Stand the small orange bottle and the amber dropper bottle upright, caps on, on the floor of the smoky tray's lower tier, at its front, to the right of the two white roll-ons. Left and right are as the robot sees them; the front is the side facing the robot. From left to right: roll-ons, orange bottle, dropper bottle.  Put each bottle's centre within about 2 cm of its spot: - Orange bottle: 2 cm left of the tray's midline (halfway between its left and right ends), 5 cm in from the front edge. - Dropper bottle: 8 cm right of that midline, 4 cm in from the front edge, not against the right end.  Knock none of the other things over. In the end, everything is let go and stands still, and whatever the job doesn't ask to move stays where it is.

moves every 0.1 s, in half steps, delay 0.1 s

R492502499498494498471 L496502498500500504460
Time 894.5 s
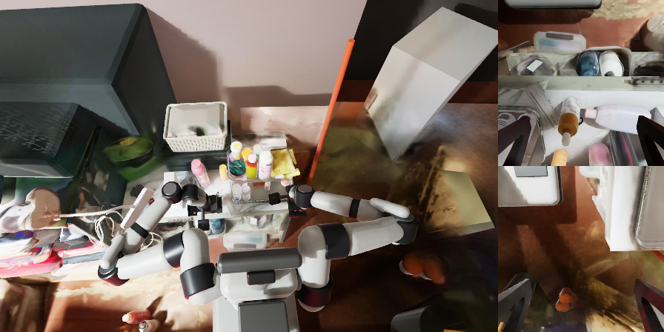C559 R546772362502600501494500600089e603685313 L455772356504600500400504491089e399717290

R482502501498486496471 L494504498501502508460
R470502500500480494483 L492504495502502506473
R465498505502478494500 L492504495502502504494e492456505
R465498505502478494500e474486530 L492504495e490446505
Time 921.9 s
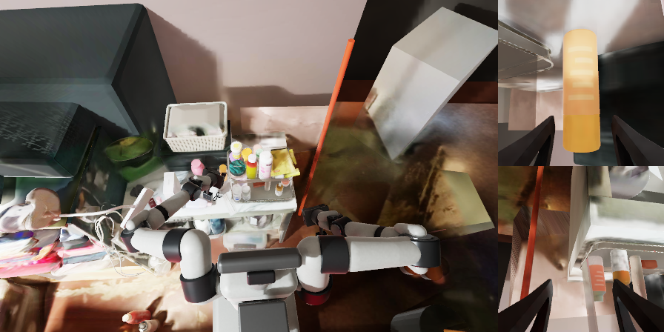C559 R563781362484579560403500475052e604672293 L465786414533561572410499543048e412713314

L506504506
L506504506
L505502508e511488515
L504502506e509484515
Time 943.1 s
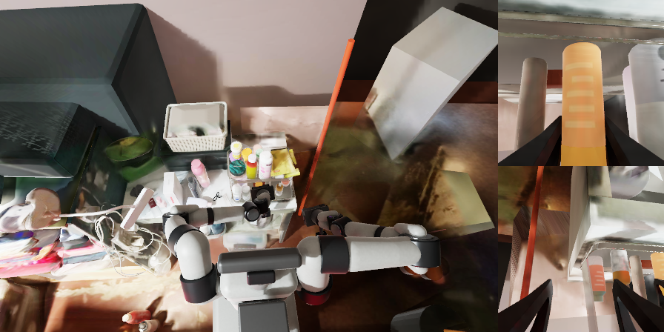C559 R563781362484579560403500475052e604672293 L509791395484568571402499479034e437725329

L500500500500500500511
hold
hold
hold
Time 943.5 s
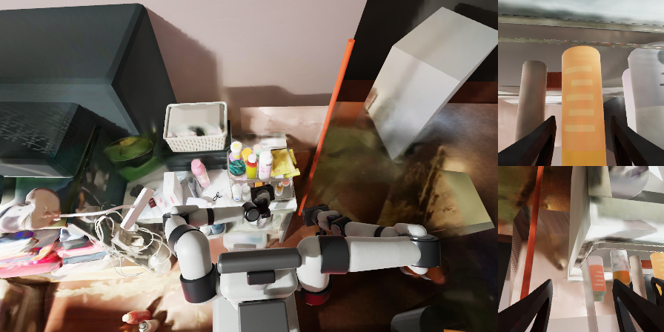C559 R563781362484579560403500475052e604672293 L509791395483568571402499478046e437726328

hold
L502498498
L502496494502500498500
L503494488
L503492482
L502496474
L498496472
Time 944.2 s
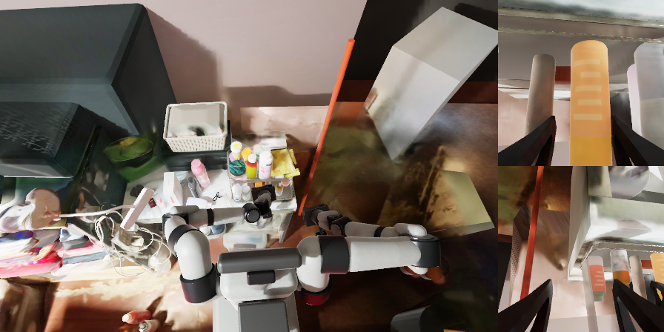C559 R563781362484579560403500475052e604672293 L511789393486567572402501479046e436726328

L502494472
L502492470
L500494474
L498492476
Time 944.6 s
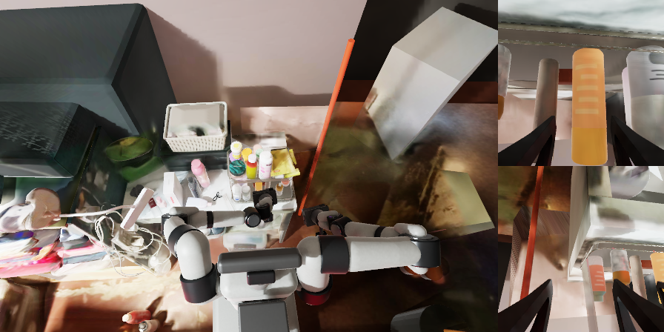C559 R563781362484579560403500475052e604672293 L512788388486568572402501479046e436725327

L496488476500500502500
L498486472
L498488474
L496486476500502502500e492480503
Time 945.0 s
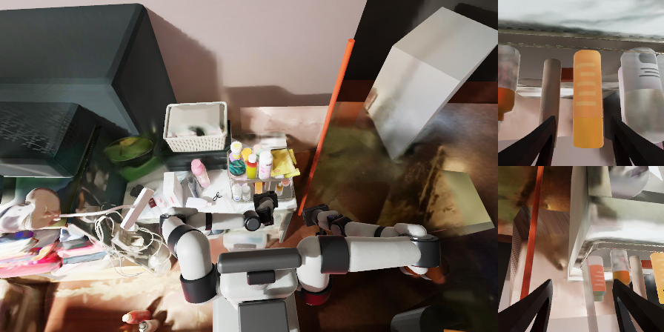C559 R563781362484579560403500475052e604672293 L513785383486568572402501480046e434724327

L496484478500504502500e490474503
L494480477500504502500
L492480477500504502500
L492484473
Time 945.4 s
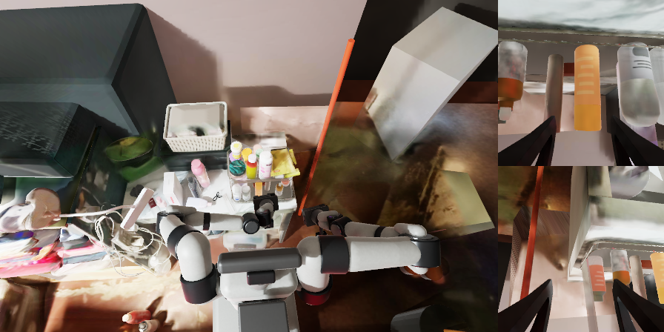C559 R563781362484579560403500475052e604672293 L513781379489567573401501484046e432721327

L492486477500502502500
L492484477500504502500
L492482477500504502500
L490480479500504502500
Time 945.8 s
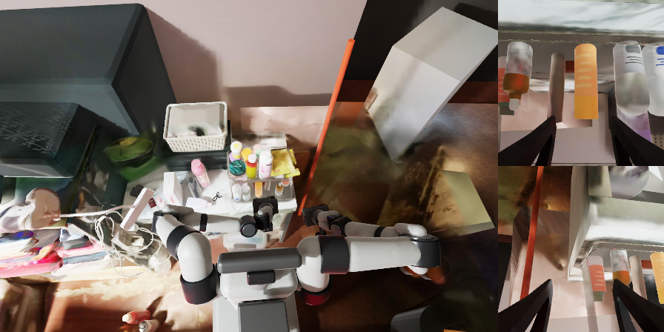C559 R563781362484579560403500475052e604672293 L513778375491567573401501486046e430718327

L492480477500506502500e490468501
L491486483e494470504
L495494492
L496498498
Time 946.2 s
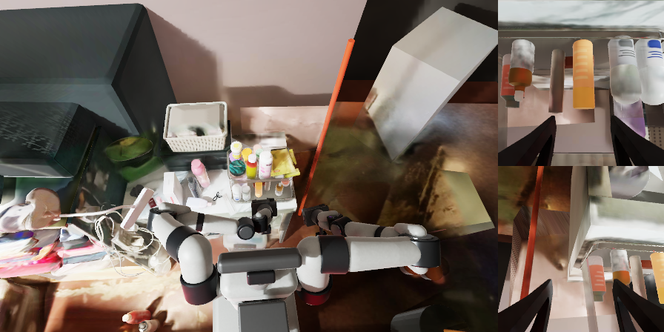C559 R563781362484579560403500475052e604672293 L512774372493567574401501490046e428714327

L496502494
L496504494
L496504496
L498502498
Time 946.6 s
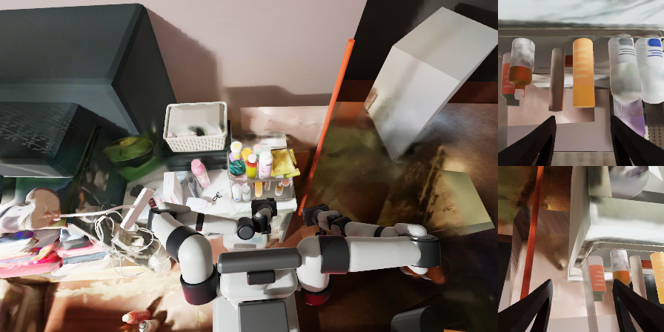C559 R563781362484579560403500475052e604672293 L512774372493567574401501490046e428713327

hold
hold
hold
hold
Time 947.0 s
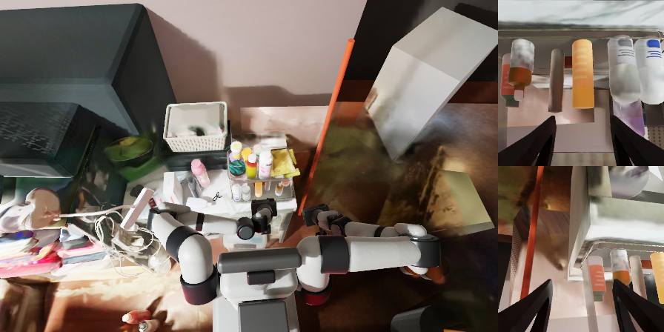C559 R563781362484579560403500475052e604672293 L512774371493567574401501489046e428713327

hold
hold
hold
hold
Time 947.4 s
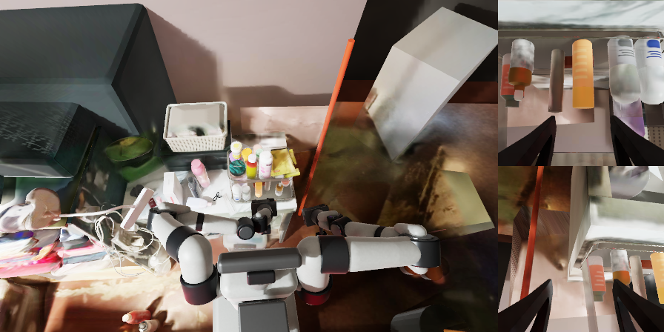C559 R563781362484579560403500475052e604672293 L512774371493567574401501489046e428713327

hold
hold
hold
hold
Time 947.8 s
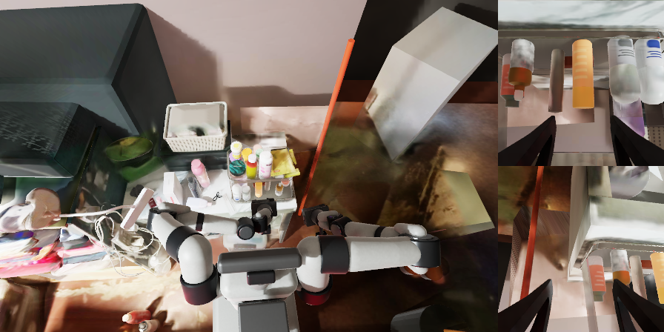C559 R563781362484579560403500475052e604672293 L512774371493567574401501489046e428713327

done
